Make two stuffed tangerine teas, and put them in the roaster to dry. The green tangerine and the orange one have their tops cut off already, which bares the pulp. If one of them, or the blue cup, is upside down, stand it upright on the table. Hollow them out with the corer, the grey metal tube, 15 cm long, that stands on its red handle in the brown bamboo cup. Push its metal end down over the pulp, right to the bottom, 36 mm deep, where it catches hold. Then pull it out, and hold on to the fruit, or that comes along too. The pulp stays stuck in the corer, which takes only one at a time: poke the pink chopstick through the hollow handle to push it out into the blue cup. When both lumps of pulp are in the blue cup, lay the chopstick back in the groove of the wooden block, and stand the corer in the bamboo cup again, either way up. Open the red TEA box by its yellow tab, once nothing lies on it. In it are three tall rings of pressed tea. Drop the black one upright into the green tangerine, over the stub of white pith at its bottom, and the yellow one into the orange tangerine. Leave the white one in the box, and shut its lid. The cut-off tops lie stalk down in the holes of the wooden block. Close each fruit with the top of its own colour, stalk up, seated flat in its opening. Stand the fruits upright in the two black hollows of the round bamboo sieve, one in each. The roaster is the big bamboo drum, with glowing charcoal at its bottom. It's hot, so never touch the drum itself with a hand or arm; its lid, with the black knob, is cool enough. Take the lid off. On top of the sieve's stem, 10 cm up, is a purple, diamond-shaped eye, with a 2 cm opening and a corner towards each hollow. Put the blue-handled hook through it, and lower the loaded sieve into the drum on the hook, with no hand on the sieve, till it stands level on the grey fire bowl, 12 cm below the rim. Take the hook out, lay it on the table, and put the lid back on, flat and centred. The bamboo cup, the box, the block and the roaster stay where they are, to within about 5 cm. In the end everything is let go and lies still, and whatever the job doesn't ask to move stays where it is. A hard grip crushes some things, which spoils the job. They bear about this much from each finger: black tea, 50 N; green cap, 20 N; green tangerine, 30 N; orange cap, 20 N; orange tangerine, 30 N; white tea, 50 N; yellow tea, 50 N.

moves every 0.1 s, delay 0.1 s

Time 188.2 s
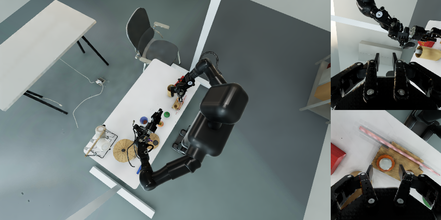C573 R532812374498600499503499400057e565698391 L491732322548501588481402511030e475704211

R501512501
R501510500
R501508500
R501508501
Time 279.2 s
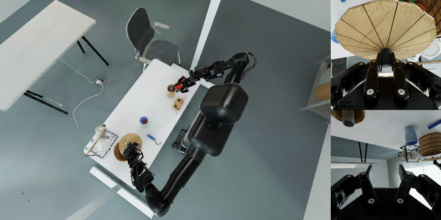C573 R517756376416550479519491402057e621684391 L425767262460575552578498562024e490686190

L480502488500497501490
L478504485500496501490
L476504482500495501490
L483505487500497499490
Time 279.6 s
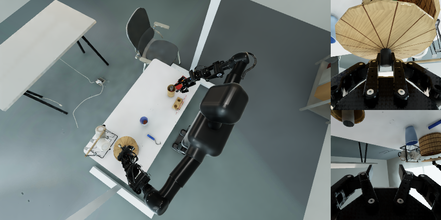C573 R517756376416550479519491402057e621684391 L417767256456574551575499566024e489688191

L489504492
L495508496
L498511499
L499513498500499500490
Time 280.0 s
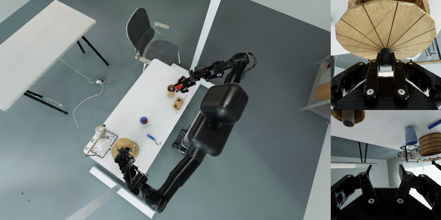C573 R517756376416550479519491402057e621684391 L414769254456575550574498567024e488689192

L499512498
L499510498
L499509499
L499509499
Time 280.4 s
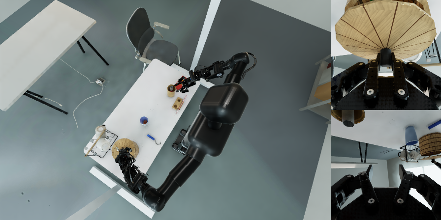C573 R517756376416550479519491402057e621684391 L413773254456574550573498568024e487691193

L500510498
L500507498
L500504499
hold
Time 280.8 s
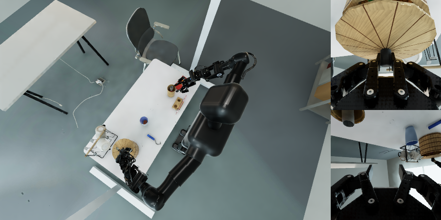C573 R517756376416550479519491402057e621684391 L413775254456575550573498568024e486692193

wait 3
L500505499
L501508499500500501490
L501508499
L501507499
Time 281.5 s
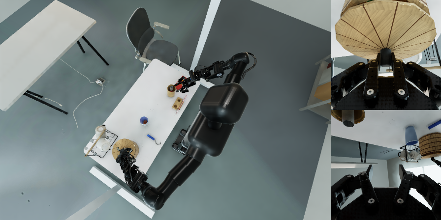C573 R517756376416550479519491402057e621684391 L413777254455574550573499568024e486693194

L500507500
L501505500
L501506500
L500507500
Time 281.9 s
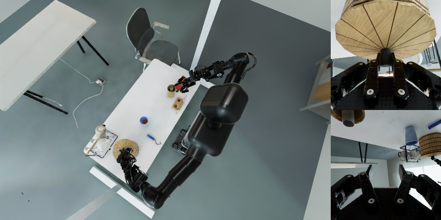C573 R517756376416550479519491402057e621684391 L413779254455574550573499568024e485694194

L501506500
L501502500
hold
hold
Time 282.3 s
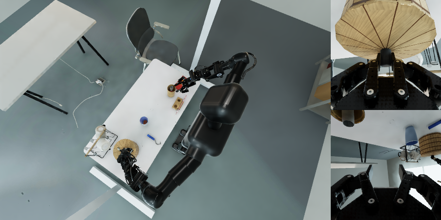C573 R517756376416550479519491402057e621684391 L413781254455574550573499568024e485694195

hold
L500500500500500500532
L500500500500500500532
L500500500500500500524
L500500500500500500506
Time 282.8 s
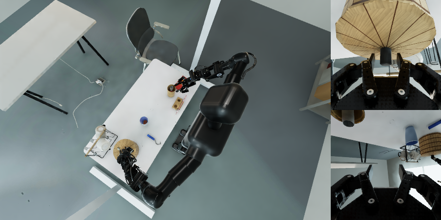C573 R517756376416550479519491402057e621684391 L413781254455574550573499568052e485694194

hold
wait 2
L506487494
L513473487
L512463483
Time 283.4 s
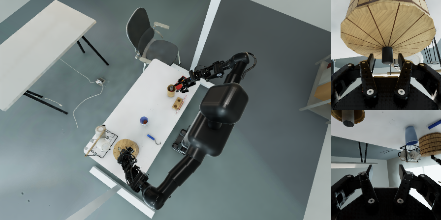C573 R517756376416550479519491402057e621684391 L415778253456574550574498567055e487692193

L511460484
L501452492
L492446500
L491463503
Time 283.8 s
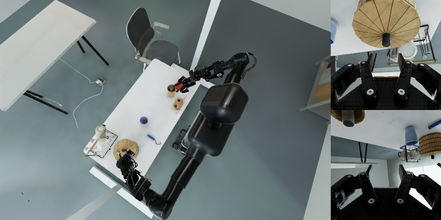C573 R517756376416550479519491402057e621684391 L418759248456575549573498568055e494683187

L497486502
hold
hold
hold
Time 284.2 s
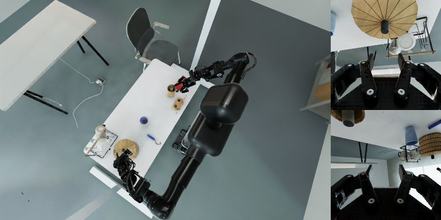C573 R517756376416550479519491402057e621684391 L417755249455574550573499568055e495682187

hold
hold
hold
hold
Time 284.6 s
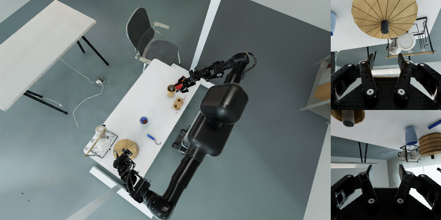C573 R517756376416550479519491402057e621684391 L417755249455574550573499568055e495682187

hold
hold
hold
hold
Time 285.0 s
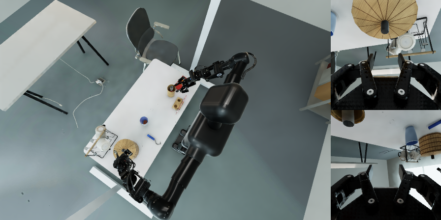C573 R517756376416550479519491402057e621684391 L417755249455574550573499568055e495682187

hold
hold
hold
hold
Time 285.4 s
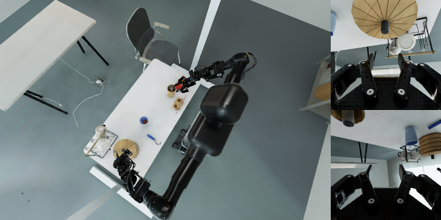C573 R517756376416550479519491402057e621684391 L417755249455574550573499568055e495682187

done
